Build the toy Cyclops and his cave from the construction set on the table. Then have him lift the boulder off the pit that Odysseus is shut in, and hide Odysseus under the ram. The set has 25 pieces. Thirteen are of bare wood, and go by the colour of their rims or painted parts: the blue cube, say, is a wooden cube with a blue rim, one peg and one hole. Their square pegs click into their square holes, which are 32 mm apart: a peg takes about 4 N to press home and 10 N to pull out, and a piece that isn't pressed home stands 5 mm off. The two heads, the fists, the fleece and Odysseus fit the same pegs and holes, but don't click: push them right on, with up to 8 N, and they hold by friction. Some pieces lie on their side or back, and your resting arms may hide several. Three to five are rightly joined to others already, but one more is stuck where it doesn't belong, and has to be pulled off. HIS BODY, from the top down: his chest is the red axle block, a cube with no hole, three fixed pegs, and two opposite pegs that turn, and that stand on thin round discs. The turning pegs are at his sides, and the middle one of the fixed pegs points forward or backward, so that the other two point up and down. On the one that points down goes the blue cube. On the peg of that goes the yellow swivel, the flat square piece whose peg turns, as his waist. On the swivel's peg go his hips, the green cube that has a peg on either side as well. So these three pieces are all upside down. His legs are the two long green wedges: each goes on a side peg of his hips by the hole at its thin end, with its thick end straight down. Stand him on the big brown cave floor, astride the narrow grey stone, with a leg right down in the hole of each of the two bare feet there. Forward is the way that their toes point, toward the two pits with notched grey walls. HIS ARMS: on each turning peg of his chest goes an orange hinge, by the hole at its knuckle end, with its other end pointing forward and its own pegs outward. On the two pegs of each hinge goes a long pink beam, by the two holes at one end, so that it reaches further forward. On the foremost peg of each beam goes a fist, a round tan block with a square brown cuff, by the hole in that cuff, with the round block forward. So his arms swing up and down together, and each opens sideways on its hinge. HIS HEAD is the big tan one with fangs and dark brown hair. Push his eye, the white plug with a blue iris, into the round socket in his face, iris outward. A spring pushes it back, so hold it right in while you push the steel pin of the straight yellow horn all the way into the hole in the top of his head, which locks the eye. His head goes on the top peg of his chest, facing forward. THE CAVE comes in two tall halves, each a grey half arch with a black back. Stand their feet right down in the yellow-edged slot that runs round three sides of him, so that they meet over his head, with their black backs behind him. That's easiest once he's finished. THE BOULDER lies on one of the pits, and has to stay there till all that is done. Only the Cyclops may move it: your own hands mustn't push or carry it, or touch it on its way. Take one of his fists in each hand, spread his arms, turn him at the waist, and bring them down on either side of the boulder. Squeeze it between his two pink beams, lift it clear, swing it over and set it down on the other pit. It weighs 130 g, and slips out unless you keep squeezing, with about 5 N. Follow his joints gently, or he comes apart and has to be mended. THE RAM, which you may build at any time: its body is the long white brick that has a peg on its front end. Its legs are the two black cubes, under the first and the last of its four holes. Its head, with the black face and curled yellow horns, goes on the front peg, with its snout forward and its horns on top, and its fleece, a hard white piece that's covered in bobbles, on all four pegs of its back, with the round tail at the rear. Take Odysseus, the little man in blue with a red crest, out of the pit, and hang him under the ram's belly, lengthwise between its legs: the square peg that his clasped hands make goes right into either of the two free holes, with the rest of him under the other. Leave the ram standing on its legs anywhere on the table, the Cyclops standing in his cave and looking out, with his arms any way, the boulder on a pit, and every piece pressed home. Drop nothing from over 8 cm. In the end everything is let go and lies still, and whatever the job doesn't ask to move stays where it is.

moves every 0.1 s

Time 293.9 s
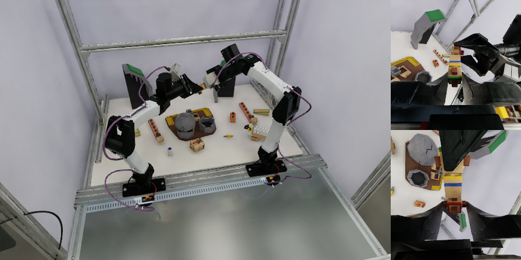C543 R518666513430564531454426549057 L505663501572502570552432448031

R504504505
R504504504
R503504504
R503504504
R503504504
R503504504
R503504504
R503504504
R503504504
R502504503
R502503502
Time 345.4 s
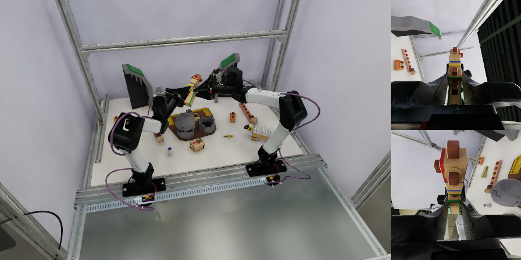C543 R497668498404509525515596525031 L493668505548470582483405475031

R494503514500505499490 L529499472503516502490
R492504518501507500490 L535498465504520502490
R493504517501507500490 L533498466504520502490
R494504516501507500490 L533498466503520502490
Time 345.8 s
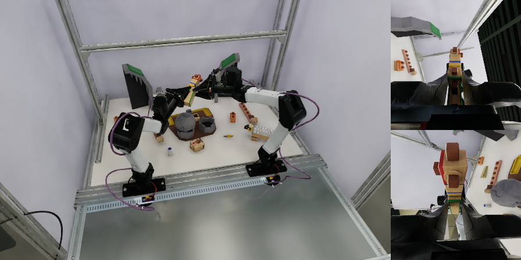C543 R497668498404509525516596524031 L493668505547470583484405475031

R494504516502507500490 L533498466503521502490
R494504516502507500490 L534498466503521502490
R496503512501505500490 L526498473503516501490
R497502509501504500490 L521499478502513501490
R497502507501503500490 L517499482502510500490
R497502507501503500490 L517499482502510500490
R498501505 L513499486501508500490
R498501504501502500490 L510499488501506499490
R499501503 L508500490501505499490
R499501502 L506500492501503499490
R500501501501501500490 L504500494500502499490
R500501500 L502500497500501499490
R500500499500500500490 L500500498500500499490
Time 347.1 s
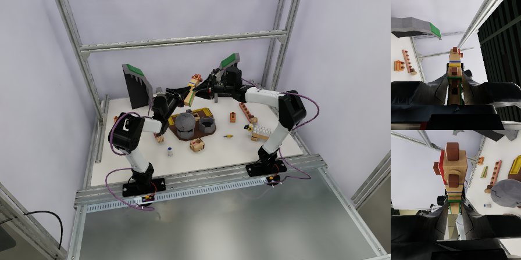C543 R497668498404509525516596524031 L493668505547470583484405475031

R500500498 L500500498
hold
hold
hold
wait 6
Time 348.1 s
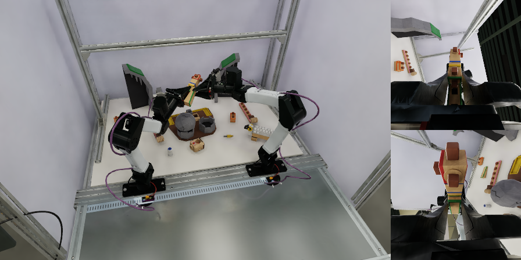C543 R497668498404509525516596524031 L493668505546470583483405475031

hold
hold
hold
hold
hold
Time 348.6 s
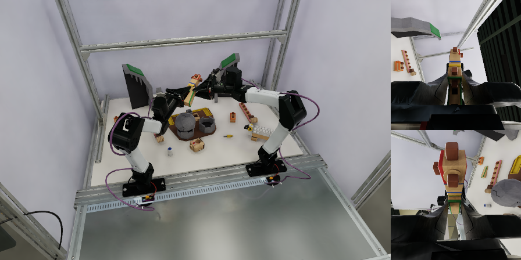C543 R497667498404509525516596524031 L493668505546469583483405474031

hold
L501501500500500499518
L501501500500500499518
L501501500500500500517
R502501502 L497505505
